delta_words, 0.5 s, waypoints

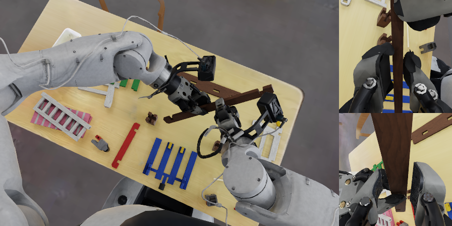R 142 615 170, -4 58 82, 53 70 -47, 33. L 96 653 169, 75 51 -42, -19 -45 -87, 11. Camera 920, 0 97 24, 100 0 0

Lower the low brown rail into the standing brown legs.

R right 1 up 17 near 23 tipaway 0 open 1 L right 0 tipaway 0 close 11
